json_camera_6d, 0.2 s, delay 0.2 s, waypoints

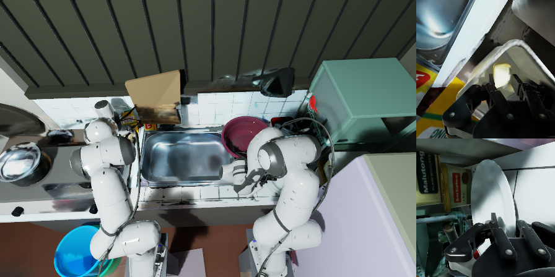R 376 244 1280, 90 19 38, -42 56 71, 28. L -544 -2 1414, 1 51 86, -82 49 -28, 40. Camera 1338, -1 -54 -84
{"right": {"position": [0.376, 0.244, 1.280], "rotation": [0.076, 0.805, -0.589, -0.423, 0.561, 0.712], "gripper": 0.028}, "left": {"position": [-0.544, -0.002, 1.414], "rotation": [0.568, 0.707, -0.421, -0.823, 0.492, -0.284], "gripper": 0.040}}

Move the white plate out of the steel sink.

{"right": {"position": [0.342, 0.249, 1.275], "rotation": [0.081, 0.819, -0.568, -0.508, 0.524, 0.684], "gripper": 0.028}, "left": {"position": [-0.544, -0.025, 1.372], "rotation": [0.569, 0.698, -0.434, -0.822, 0.492, -0.286], "gripper": 0.038}}
